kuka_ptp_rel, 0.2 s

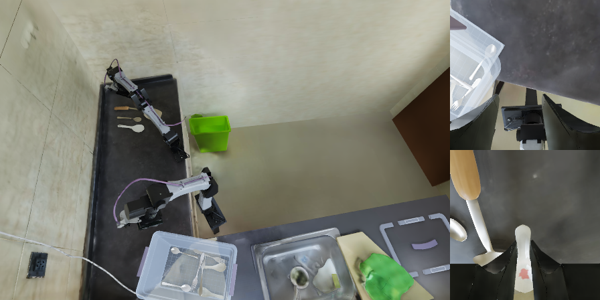R joints -75 149 152 -88 1 -32, 106 -698 69, 1 -8 -100, -68 -73 5, 14. L joints -1 82 109 -90 0 5, 255 229 303, 47 -1 -88, -9 -100 -4, 48. Camera 81 564 1363, -23 -40 -89, -87 49 0

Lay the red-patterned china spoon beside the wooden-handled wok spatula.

R: PTP_REL {A1 -1.06, A2 1.93, A3 -1.14, A4 2.93, A5 0.01, A6 -0.64}
R: GRIP(0.0)
L: GRIP(48.1)
